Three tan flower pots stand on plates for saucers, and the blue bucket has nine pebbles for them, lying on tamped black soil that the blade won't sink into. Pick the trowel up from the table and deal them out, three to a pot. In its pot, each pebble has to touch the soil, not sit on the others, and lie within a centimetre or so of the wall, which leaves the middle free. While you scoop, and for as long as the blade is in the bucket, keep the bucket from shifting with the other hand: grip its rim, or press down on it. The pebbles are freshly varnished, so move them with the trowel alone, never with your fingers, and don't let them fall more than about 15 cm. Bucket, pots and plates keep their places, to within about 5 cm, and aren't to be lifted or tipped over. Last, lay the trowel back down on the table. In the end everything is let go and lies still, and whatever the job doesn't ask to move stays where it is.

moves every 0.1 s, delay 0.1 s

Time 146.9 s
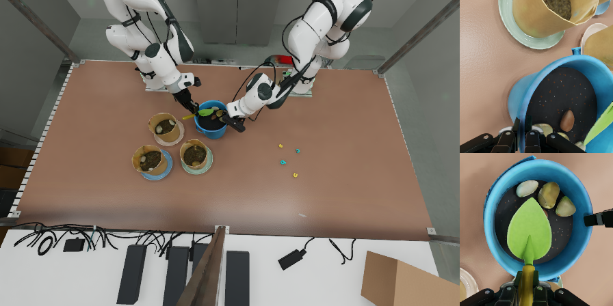C572 R455708373531593479577463448017e384594479 L496722366455589506419457540010e603605429

R506527496
R507521495500502500490
R508515494498503501490
R508510494496504502490
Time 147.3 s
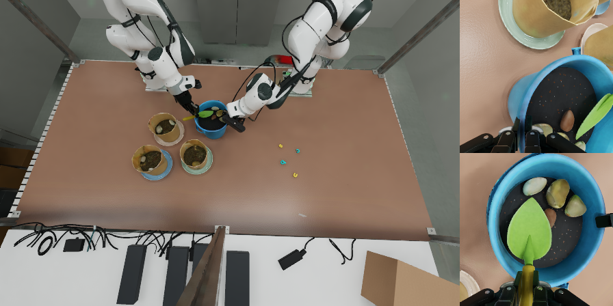C572 R455713374530593478577463448017e384594476 L496722366455589506419457540010e603605429

R508507496495504503490
R508508501497503501490
R508508505
R507509509501502498490
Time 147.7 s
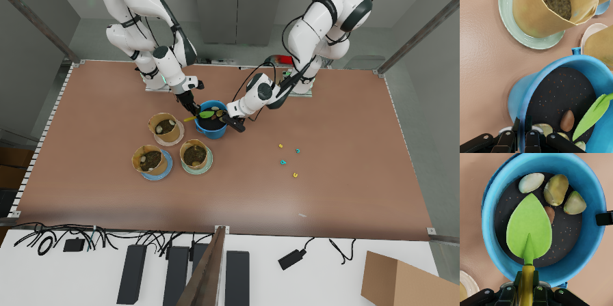C572 R456714373527592473576462447017e386594476 L496722366455589506419457540010e603605429

R508509512503501497490
R508509513503501496490
R509508513503500497490
R509505511
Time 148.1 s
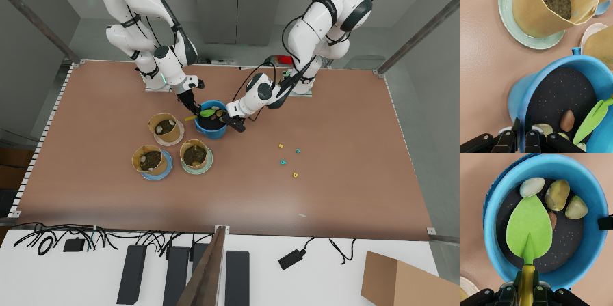C572 R457715376528592475575462446017e385594476 L496722366455589506419457540010e602605429

R509504510
R508503510
R508503510
R507502509
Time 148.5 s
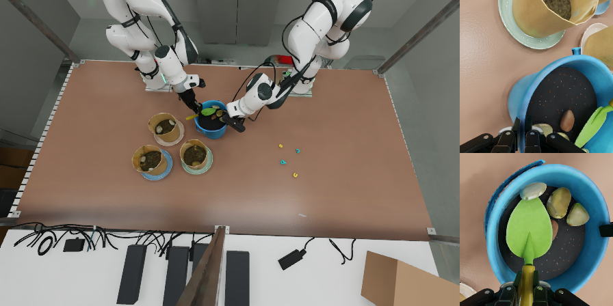C572 R458716379529593476575462445017e385594477 L496722366455589506419457540010e602605429

R506501507
R505500505
R504500503
R504500503
